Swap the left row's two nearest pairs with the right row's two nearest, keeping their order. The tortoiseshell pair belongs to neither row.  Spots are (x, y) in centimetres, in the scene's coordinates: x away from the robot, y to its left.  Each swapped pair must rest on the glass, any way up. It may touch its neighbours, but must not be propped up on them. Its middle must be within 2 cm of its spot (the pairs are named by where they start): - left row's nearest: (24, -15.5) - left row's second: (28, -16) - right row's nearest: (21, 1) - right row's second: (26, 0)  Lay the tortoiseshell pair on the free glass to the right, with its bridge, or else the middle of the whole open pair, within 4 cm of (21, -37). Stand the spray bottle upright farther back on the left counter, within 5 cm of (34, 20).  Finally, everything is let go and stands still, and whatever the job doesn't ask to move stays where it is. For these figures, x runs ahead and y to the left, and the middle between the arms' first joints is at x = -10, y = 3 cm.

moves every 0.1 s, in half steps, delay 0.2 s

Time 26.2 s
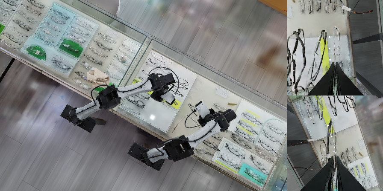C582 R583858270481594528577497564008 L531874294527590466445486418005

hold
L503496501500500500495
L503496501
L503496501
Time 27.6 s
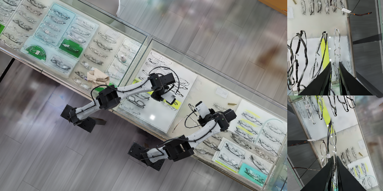C582 R583858270481594528577497564008 L531872294527590466445486418019

L504430512506504499500
L501460524515510499500
L499492537522514500500
L494532541525514505500
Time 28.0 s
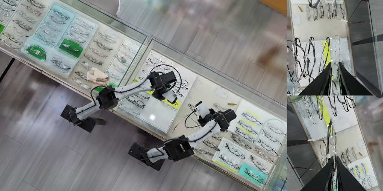C582 R583858270481594528577497564008 L535859295533589469442493419019

L491544534521510510500
L498540535519508506507
L500532536520508503507
L504526534519508502500
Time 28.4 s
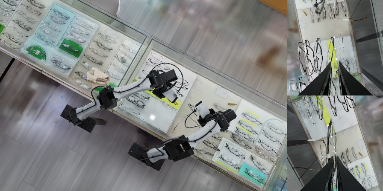C582 R583858270481594528577497564008 L534860299531592475437500422022

L505528536519506502500
L504528534517506502500
L506530533516506501500
L507528535516504501500
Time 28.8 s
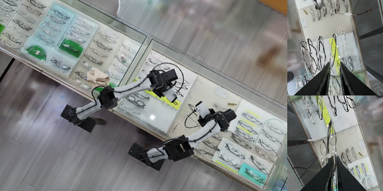C582 R583858270481594528577497564008 L534860302531593480434506425025

L506528529513502500500
L505526522510500502500
L502526517506500503500
L498528514505498504500
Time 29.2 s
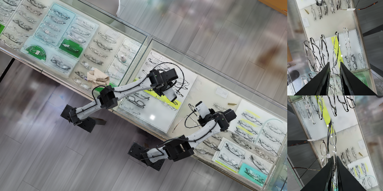C582 R583858270481594528577497564008 L535861304532593484432511427025

L500526513505498504500
L500528513505498504500
L499526512
L497518508
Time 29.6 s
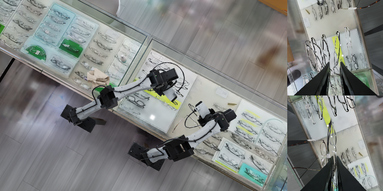C582 R583858270481594528577497564008 L536862305531594485432511428025

L498508505
hold
hold
hold
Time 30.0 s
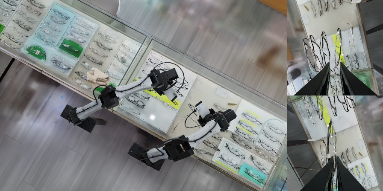C582 R583858270481594528577497564008 L536864306530594486432511427025

hold
hold
L499496498
L501496497
